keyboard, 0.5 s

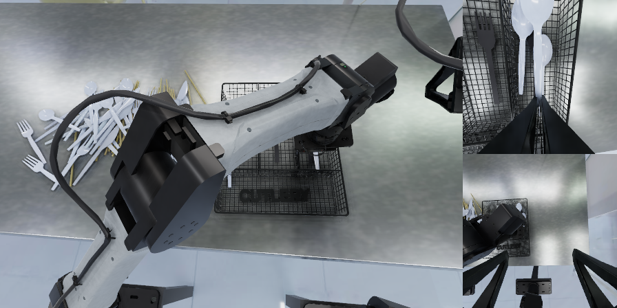R 264 241 189, 3 87 49, 100 1 -7, 98. L 157 508 268, 13 97 22, 99 -13 -2, 6. Camera 560, -4 90 43, 100 5 0

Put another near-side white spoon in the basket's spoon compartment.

L> w1 z16
